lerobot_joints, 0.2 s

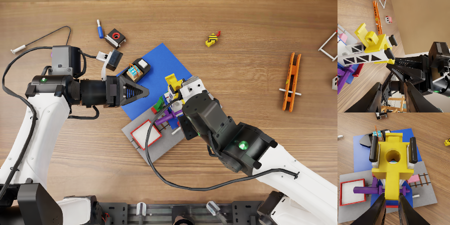R joints 47 70 53 -29 15 14, 267 -22 207, 64 32 -70, 45 -89 1, 14. L joints 0 85 63 -50 71 -3, 287 91 254, 11 -95 -30, -24 -31 92, 23. Camera 29 21 890, 31 1 -95, -1 -100 -1
{"right_j1.pos": 47.2, "right_j2.pos": 70.4, "right_j3.pos": 52.9, "right_j4.pos": -28.7, "right_j5.pos": 14.5, "right_j6.pos": 13.9, "right_grip.pos": 16, "left_j1.pos": -0.1, "left_j2.pos": 84.8, "left_j3.pos": 63.1, "left_j4.pos": -50.3, "left_j5.pos": 71.1, "left_j6.pos": -3.3, "left_grip.pos": 26}

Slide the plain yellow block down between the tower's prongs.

{"right_j1.pos": 47.7, "right_j2.pos": 70.6, "right_j3.pos": 50.7, "right_j4.pos": -26.5, "right_j5.pos": 14.8, "right_j6.pos": 14.4, "right_grip.pos": 0, "left_j1.pos": -0.1, "left_j2.pos": 84.8, "left_j3.pos": 63.1, "left_j4.pos": -50.3, "left_j5.pos": 71.1, "left_j6.pos": -3.3, "left_grip.pos": 25}
